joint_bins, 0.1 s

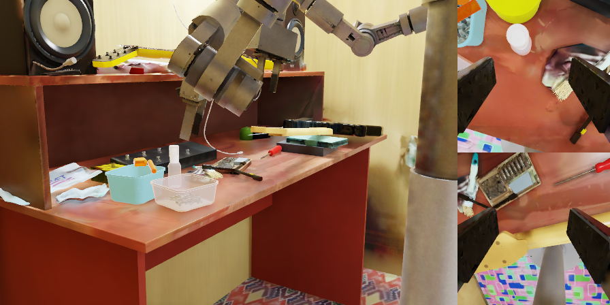R joints 161 -101 -115 -59 34 118 46, 521 -44 233, 5 20 -98, -12 -97 -20, 56. L joints -123 -77 150 -111 -20 112 -90, 511 288 136, 27 8 -96, 43 -90 4, 61. Camera -222 1051 285, 62 -77 -19, -78 -63 0

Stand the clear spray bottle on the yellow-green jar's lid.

128 128 128 128 128 128 128 152 127 129 132 128 129 129 121 161
